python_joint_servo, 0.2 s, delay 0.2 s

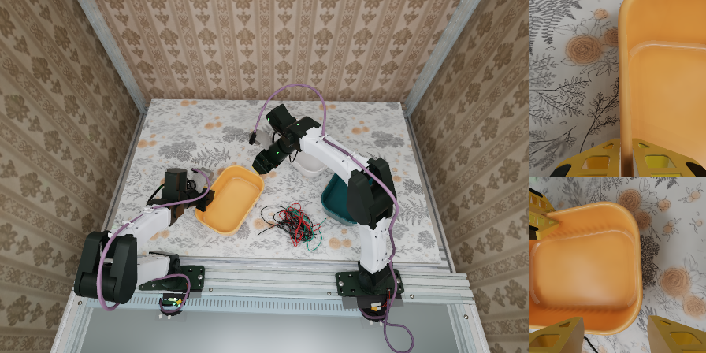R joints 33 116 102 -53 -27 -12, 335 36 147, 1 58 -82, 81 -48 -33, 41. L joints -10 68 23 -3 20 10, 280 211 55, 58 -43 -70, -48 -87 13, 5. Camera -175 -6 948, 50 3 -86, 3 -100 -2
right.servo_j([0.573, 2.019, 1.772, -0.918, -0.470, -0.208])
right.gripper.move(0.041)
left.servo_j([-0.179, 1.180, 0.398, -0.047, 0.354, 0.181])
left.gripper.move(0.005)

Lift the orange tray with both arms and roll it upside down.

right.gripper.move(0.040)
left.servo_j([-0.176, 1.180, 0.412, -0.076, 0.382, 0.183])
left.gripper.move(0.000)
